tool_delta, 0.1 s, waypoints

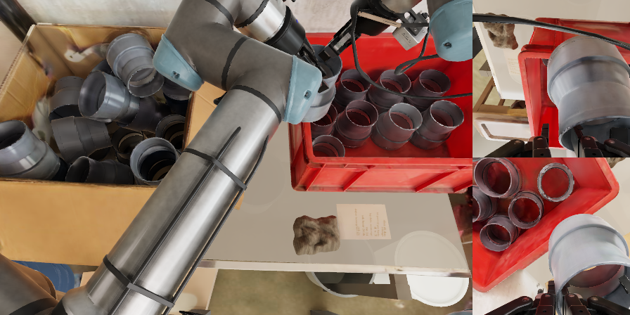R 188 470 453, -32 93 19, -64 -6 -77, 9. L 159 454 369, 66 75 -4, -1 6 100, 29. Camera 890, -2 91 40, 100 2 0

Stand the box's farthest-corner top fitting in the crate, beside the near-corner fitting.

R501499500500500501491 L502499454499500499501
